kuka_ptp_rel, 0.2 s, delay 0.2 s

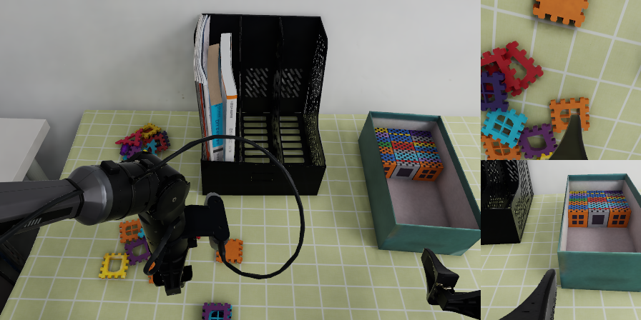R joints 1 -1 0 0 26 3, 169 -293 151, 93 2 -36, 1 -100 -5, 100. L joints -42 91 -48 -1 53 38, 189 134 72, -2 1 -100, -98 -21 1, 55. Camera -55 34 629, 65 -1 -76, 1 -100 1

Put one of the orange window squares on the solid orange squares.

L: PTP_REL {A1 2.66, A2 0.36, A3 0.13, A4 -0.40, A5 -0.70, A6 1.39}
L: GRIP(56.1)
